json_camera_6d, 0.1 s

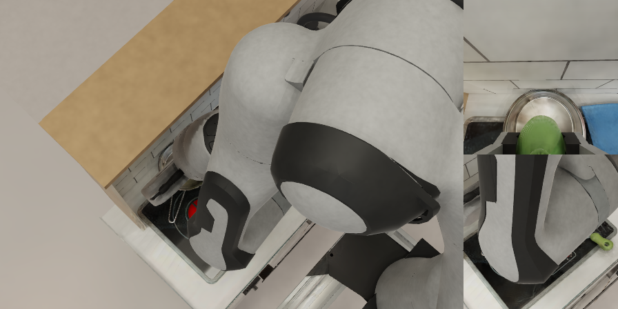R -79 8 1004, -28 10 96, 68 -68 27, 33. Camera 1036, 0 -30 -95
{"arm": {"position": [-0.079, 0.008, 1.004], "rotation": [-0.679, -0.725, -0.119, 0.680, -0.681, 0.270], "gripper": 0.033}}

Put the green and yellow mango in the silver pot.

{"arm": {"position": [-0.079, 0.011, 1.012], "rotation": [-0.679, -0.724, -0.119, 0.680, -0.682, 0.271], "gripper": 0.027}}
